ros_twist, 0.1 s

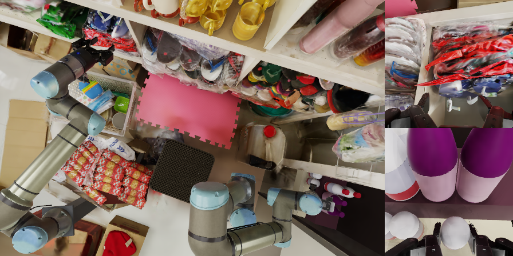R 56 -833 146, -17 -50 -85, -95 32 0, 39. L 789 57 358, 70 -42 -57, 52 86 0, 71. Camera 372 -231 1202, 6 -4 -100, -8 -100 4

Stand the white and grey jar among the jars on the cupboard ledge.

right_twist: {linear: {x: 0.001, y: 0.003, z: -0.032}, angular: {x: 0.00, y: 0.00, z: 0.00}}
right_gripper: {position: 0.000}
left_twist: {linear: {x: 0.000, y: 0.000, z: 0.000}, angular: {x: 0.00, y: 0.00, z: 0.00}}
left_gripper: {position: 0.072}
